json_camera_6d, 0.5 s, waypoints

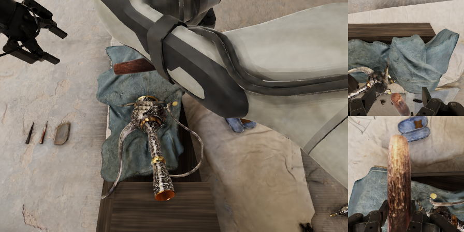R -1 -153 582, 10 39 92, 17 90 -40, 38. L -284 -169 534, 56 33 76, 3 -92 38, 76. Camera 872, -4 -39 -92
{"right": {"position": [-0.001, -0.153, 0.582], "rotation": [0.980, -0.200, -0.025, 0.174, 0.901, -0.398], "gripper": 0.038}, "left": {"position": [-0.284, -0.169, 0.534], "rotation": [-0.826, 0.192, 0.530, 0.029, -0.925, 0.379], "gripper": 0.076}}

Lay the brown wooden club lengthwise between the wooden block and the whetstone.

{"right": {"position": [-0.119, -0.156, 0.602], "rotation": [0.993, -0.031, -0.111, -0.015, 0.921, -0.389], "gripper": 0.000}, "left": {"position": [-0.200, -0.162, 0.588], "rotation": [-0.835, 0.212, 0.507, 0.002, -0.921, 0.389], "gripper": 0.076}}
